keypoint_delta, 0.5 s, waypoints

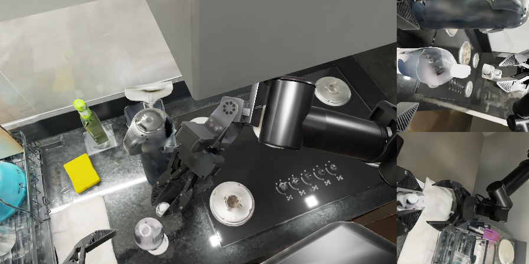R -74 591 145, -59 56 -58, -70 0 71, 28. L -151 702 79, 77 28 57, 62 -13 -77, 103. Camera 861, 0 88 48, 100 0 0

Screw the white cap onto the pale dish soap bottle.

R500499500479500520519500480 L505527492493530506482499511
